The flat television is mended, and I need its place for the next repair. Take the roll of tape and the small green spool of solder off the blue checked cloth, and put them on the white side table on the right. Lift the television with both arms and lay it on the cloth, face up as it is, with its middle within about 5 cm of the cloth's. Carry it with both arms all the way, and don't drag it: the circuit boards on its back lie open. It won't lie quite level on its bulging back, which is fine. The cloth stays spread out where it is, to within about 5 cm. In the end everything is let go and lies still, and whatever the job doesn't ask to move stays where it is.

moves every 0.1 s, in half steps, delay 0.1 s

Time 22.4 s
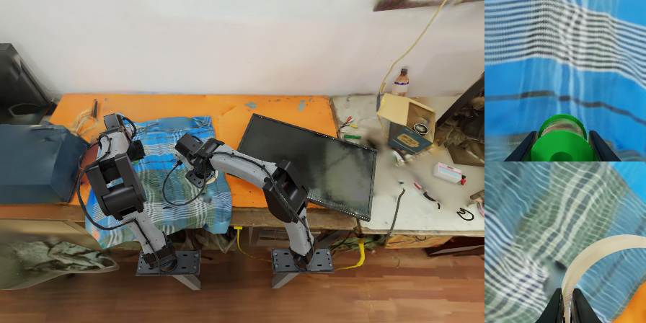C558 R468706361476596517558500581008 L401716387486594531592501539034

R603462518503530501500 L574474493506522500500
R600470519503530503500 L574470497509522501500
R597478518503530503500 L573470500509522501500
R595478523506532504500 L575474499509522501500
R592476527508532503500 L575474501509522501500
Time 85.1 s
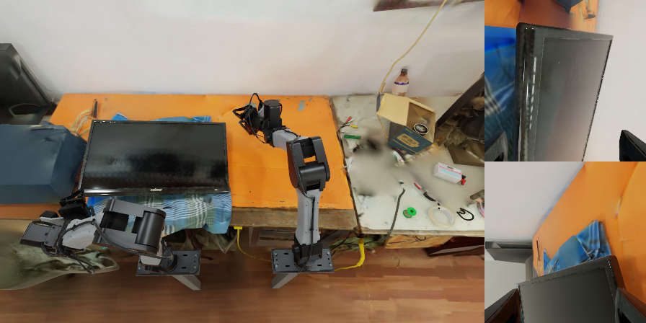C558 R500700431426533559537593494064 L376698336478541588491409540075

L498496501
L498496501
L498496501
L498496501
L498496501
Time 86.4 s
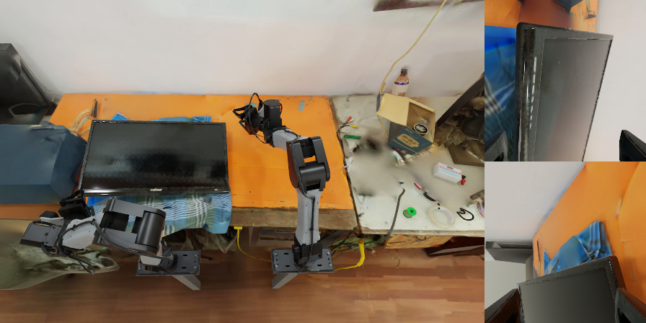C558 R500699431426533559537593494064 L376698336478541588491409540075

L498496501
done
